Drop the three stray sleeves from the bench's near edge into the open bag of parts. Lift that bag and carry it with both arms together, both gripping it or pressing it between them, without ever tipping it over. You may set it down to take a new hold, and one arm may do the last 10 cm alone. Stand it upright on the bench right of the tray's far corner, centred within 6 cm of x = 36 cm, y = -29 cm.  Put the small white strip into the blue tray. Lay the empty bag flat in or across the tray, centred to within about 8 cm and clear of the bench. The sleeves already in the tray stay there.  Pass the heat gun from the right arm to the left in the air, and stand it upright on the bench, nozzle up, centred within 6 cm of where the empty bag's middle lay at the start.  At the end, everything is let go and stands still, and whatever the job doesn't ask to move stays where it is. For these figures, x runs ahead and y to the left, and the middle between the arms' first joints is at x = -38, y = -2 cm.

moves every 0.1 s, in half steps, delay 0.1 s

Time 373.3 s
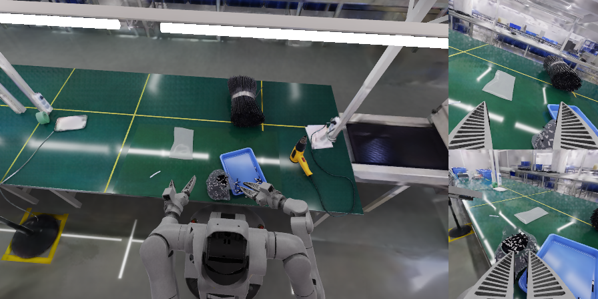C557 R528795383431547555562499578021e579782258 L448789391508536593594467504119e449749227

R524550496498482500500e561482513
R528554500500482498500
R526550502500482498500
R518550505500484500500e550486526
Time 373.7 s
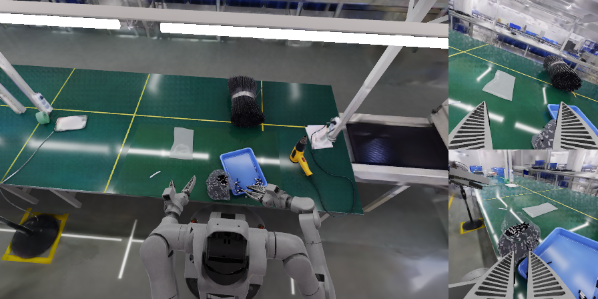C557 R533805382424547546552500586021e589779261 L448789391508536593594467504119e449749227

R515552509500486500500e554482526
R517556509500486498500
R517552511502486500500
R517550511502486500500e537490539
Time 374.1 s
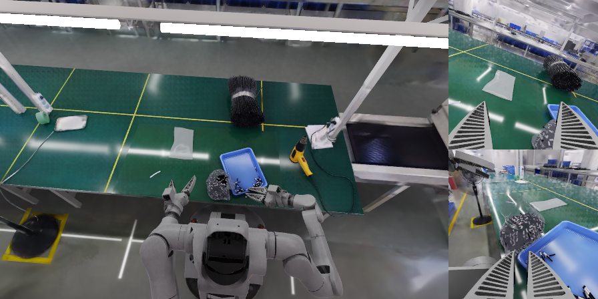C557 R536816383420547537542501591021e596777266 L448789391508536593594467504119e449749227

R519552513502488498500e543484541
R521550512502488498500
R519548515502488498500
R519550517502486500500e523496558
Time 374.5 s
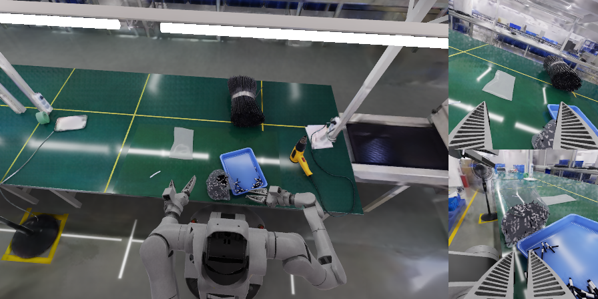C557 R539827384417547530534501594021e601776274 L448789391508536593594467504119e449749227

R521558516502486498500e523494566
R526538520502490498500
R515520517502494500500
R507508509e514492519
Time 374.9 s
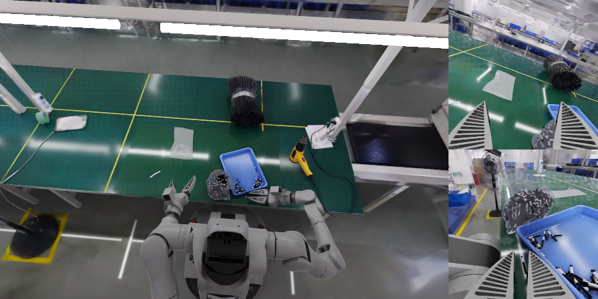C557 R542836386414547522526501597021e604777284 L448789391508536593594467504119e449749227

R502504502e516488505
R506498504
hold
hold
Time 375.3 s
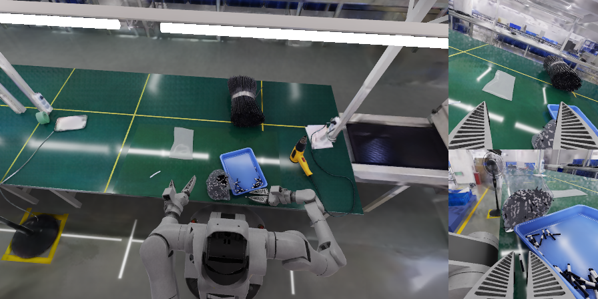C557 R542837386414547522525500597021e605776286 L448789391508536593594467504119e449749227

hold
R496510502
R494518502
R494518502e509494507
R494518502e515488509
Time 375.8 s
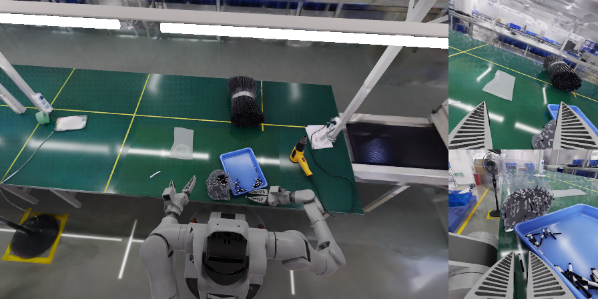C557 R541839386414546522525501597021e604776287 L448789391508536593594467504119e449749227

R502512506
R502508506
R500506502
R498506500e512490505
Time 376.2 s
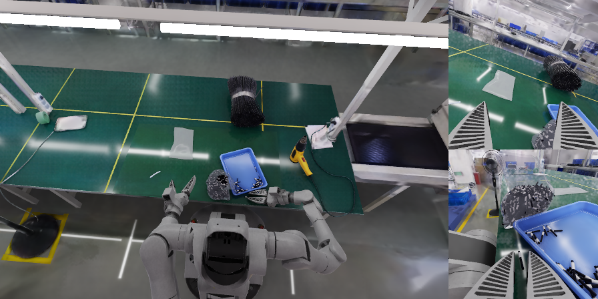C557 R540841387414547522525500597021e606775288 L448789391508536593594467504119e449749227

R498508500e515488507
R506506506
R504508504
R502506502
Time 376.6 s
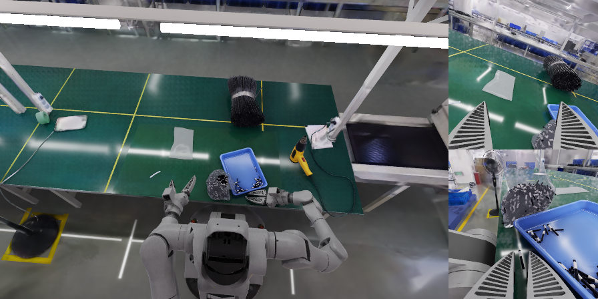C557 R540843387414546522525500597021e607774289 L448789391508536593594467504119e449749227

R502506502
R502506500
R502506500
R500506500
R500506500
R502506500
R502506500
R502506500
R500506500
R500506500
R502506500
R502506500
R500504500500500498477
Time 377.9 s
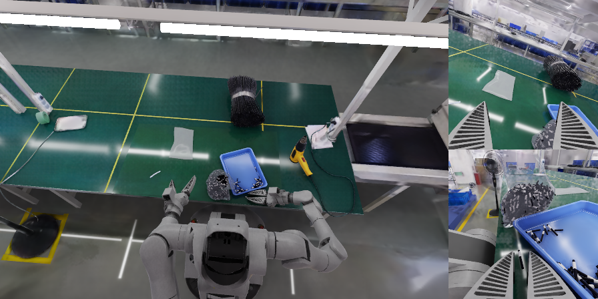C557 R540843387414546522525500597023e607774289 L448789391508536593594467504119e449749227

R500502500500500498477
R500502498500500498495
R502504498
R510480495e528476496
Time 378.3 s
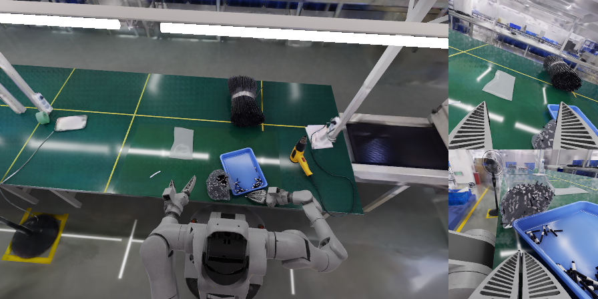C557 R540842387414546522525500597002e608773289 L448789391508536593594467504119e449749227

R518456495e541460491
R508432495498508498498
R494420498498516498498
R471420488496520498498
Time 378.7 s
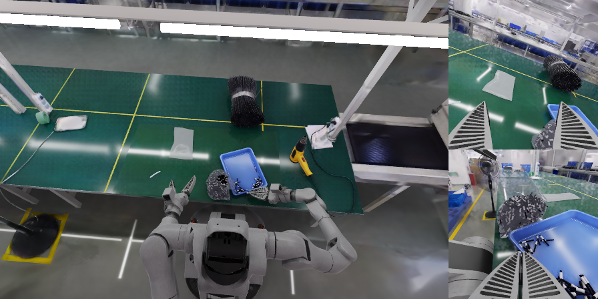C557 R541830390416546527530498595002e615765285 L448789391508536593594467504119e449749227

R457422487496524498498
R448424482494524500498
R446428478494524500498e501476442
R442432481494526500498e483504443
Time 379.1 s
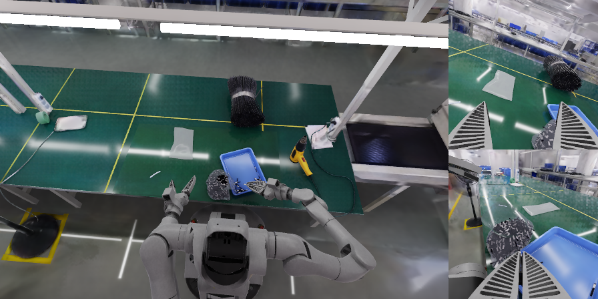C557 R534810393422546543547497588002e622753275 L448789391508536593594467504119e449749227

R441428489494532502498
R436434497494532502498
R432442501496532500498
R431462510500526500498
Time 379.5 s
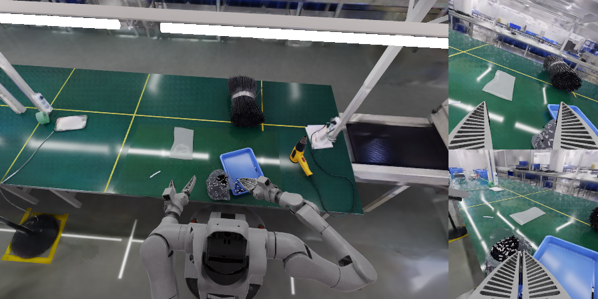C557 R523796393434547559567501574002e620755270 L448789391508536593594467504119e449749227

R429478516504520500498
R440480523504516498498
R466474523506508500498
R474480522506508500498e464546527
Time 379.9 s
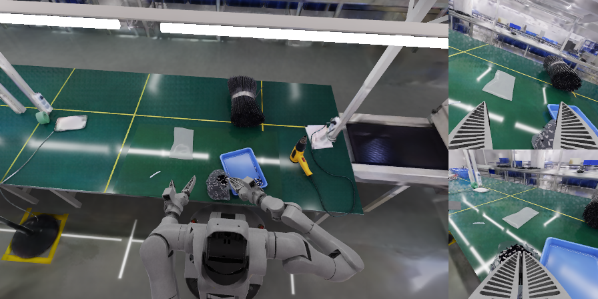C557 R510795394443548567577501564002e615765278 L448789391508536593594467504119e449749227

R471502514502510500498e453552520
R469496517504508500498
R477494516504508500498
R483494511504506500498
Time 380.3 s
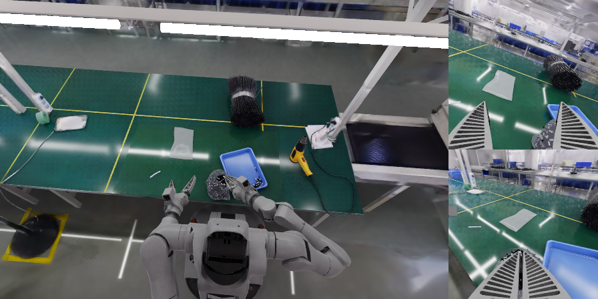C557 R505796396448548570580501560002e608773283 L448789391508536593594467504119e449749227

R485496509502504502498
R489498507502504500498
R493500509
R493500507502504500498
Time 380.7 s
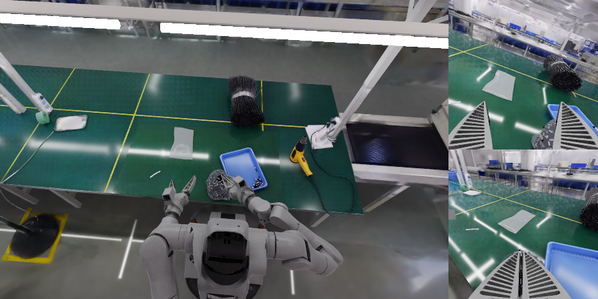C557 R501796397449547572582500557002e603777284 L448789391508536593594467504119e449749227

R493502507
R493502507500504500498
R498500506
R498498504
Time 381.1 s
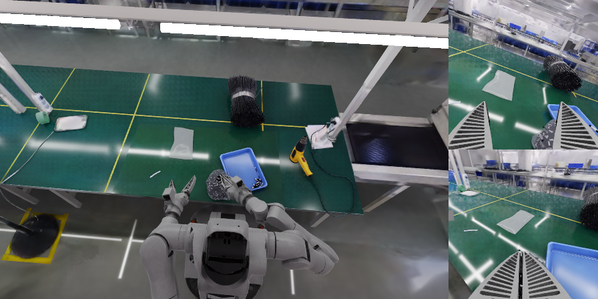C557 R500797398451547573583500555002e600779285 L448789391508536593594467504119e449749227

hold
hold
hold
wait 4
R502500500500500500523 L517498513503512510494
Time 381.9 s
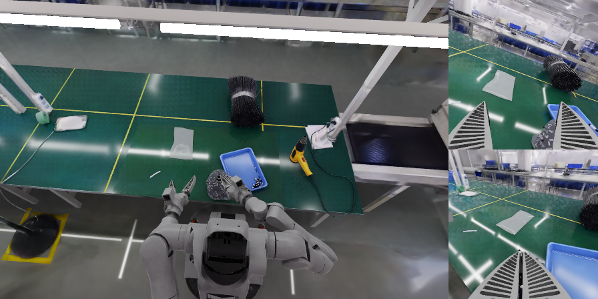C557 R499796398451547574583500555002e599780285 L448789391508536593594467504119e448749227

R500498500500500500523 L534494523504524520494
R500498500500500500517 L547494530504530524490e401544536
L549492532506530524493e395544545
R507502493496496498525 L551492532506532524490
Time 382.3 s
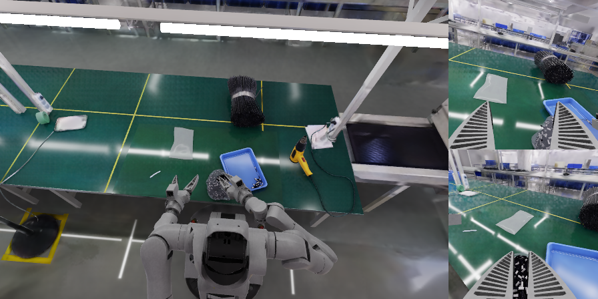C557 R500796398452547574584500555024e599780285 L454788395518535592597480489107e437755232

R517504489494494494524 L549496530506532524493
R519508484491492493536 L547496530506532526490
R517508485489492493526 L546498526506530526493
R517508485489492493537 L546498524506530526490
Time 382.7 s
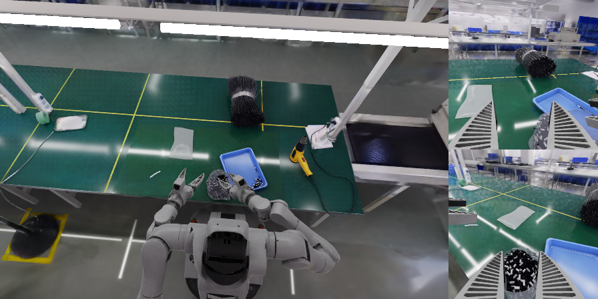C557 R503797396451552569581500558064e601778288 L464787401532535588594497467093e420762243

R519506486491492491526 L546500522504530526493
R521508486491492491537e531474538 L544502521504530526490
R521508488491492493526e541466539 L542502519506530526493
R518502499496496494513 L541506513506530526490
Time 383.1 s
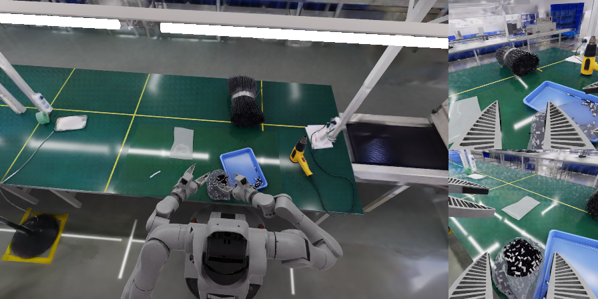C557 R506799393450560562578500563112e604776294 L474787405544539581584513448078e406766258

R506500502 L541508511506530526494
L543510507506530526490
Re520482504 L541512505506530526493
R498502496e523480506 L540514501506530526490e444464583
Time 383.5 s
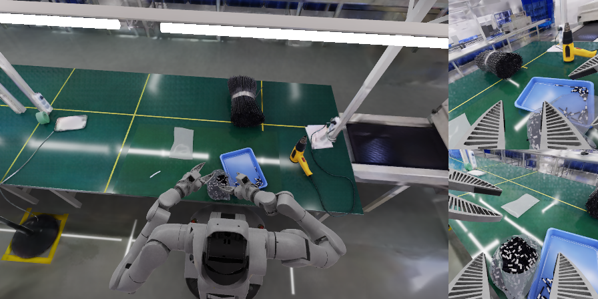C557 R508799393450561561577499564119e607773296 L483789406553544572568529433064e395763273

L542514499506530526493e451460584
L548514492506532526490
L545514490506530526493
L544514492508530525490
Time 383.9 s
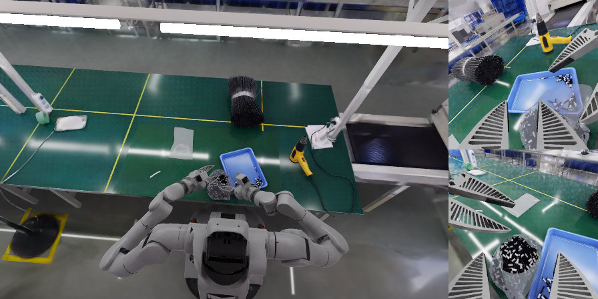C557 R508799393450561561577499564119e609771297 L492792404559552562546541421050e386756290

L540516493508530525493
Re514488501 L534512495508528523490
Re512488501 L530504500508522519493
L524502504507518515500
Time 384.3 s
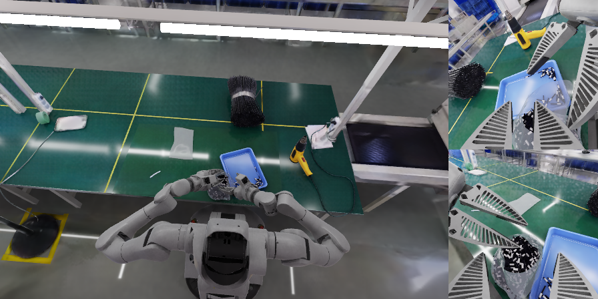C557 R508799393450562561577500564119e610771298 L501797400562560551522549415035e382749305

L509498509507510509500
L505498508505508508493
L512504499503510508493
L512500503505508510500
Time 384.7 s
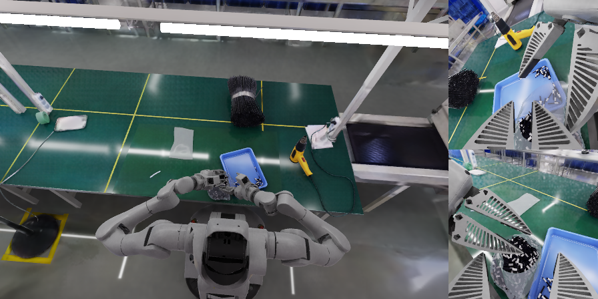C557 R508799393450562561577499564119e611770298 L504798399562563547512552415028e382746313

L508498505505506508500
L506496506504506506500
L506500504502506506500
L506500502502506506500
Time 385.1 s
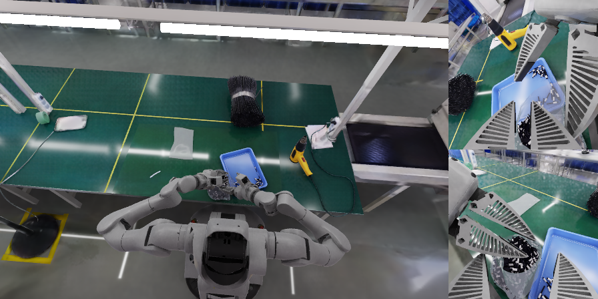C557 R508799393450562561577500564119e611770298 L507799399562565544505553415026e382744319

L504498506502504506500
L500500506
L499496508
L496498504
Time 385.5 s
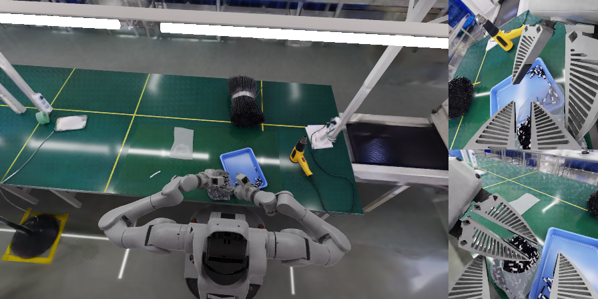C557 R508799393450562561577500564119e611770298 L508799399561566543501554416026e383743322

hold
hold
hold
hold
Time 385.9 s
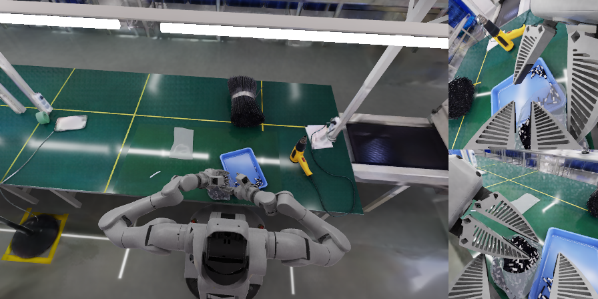C557 R508799393450562561577500564119e611770298 L508799399561566543501554416026e383743322

R494514506 L498510504
R489528513 L499516510
R488530523 L501516512
R488530523 L503510516
R488526523 L503512516
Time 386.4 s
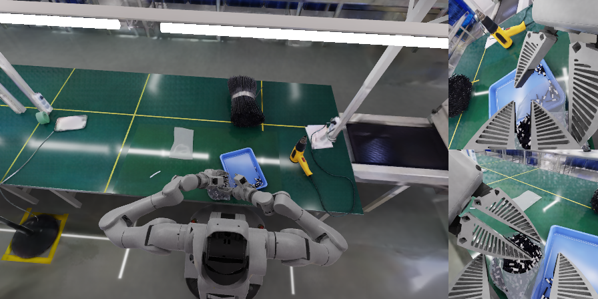C557 R505805395450562560577500564119e609772298 L507802400561567543501554416026e383744322

R490522521 L501514514
R490518521 L501516514
R490518521 L499518514
R495508514502500502493 L499514508500500500493
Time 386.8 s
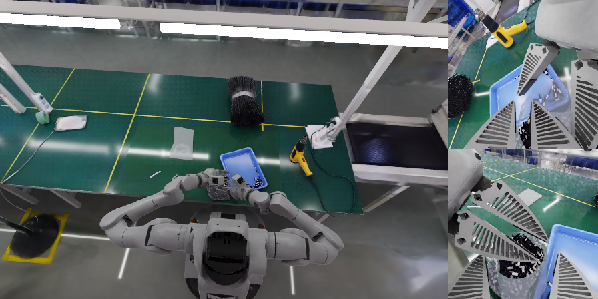C557 R503810398450562560577500564119e606774298 L508804403561566544501555416025e384745323

R501500508502500500493 L498510502500500500493
R504502504500502500485 L498508500500500500487
R502502504500502500485 L498504500500500500489
R502502502500500500485 L498502502500500500492
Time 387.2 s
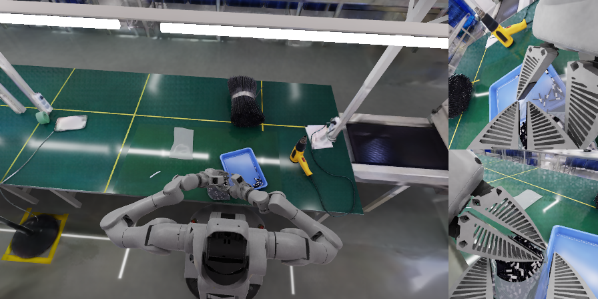C557 R502810399450561561577500564101e606775298 L508806404561566544501555416010e384745323

R502502502500500500485 L500502500500500500494
R502502502500500500485 L500502500500500500495
R500502502500500500485 L500502500500500500495
R500502502500500500493
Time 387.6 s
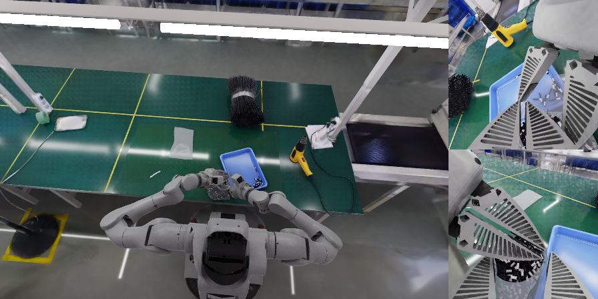C557 R502811399449561561577500564094e606775298 L508806404561566544501555416008e384745323

R502502502500500498493
R500492500500500498493 L498492500
R498482500 L496482498
R494460500 L492458499
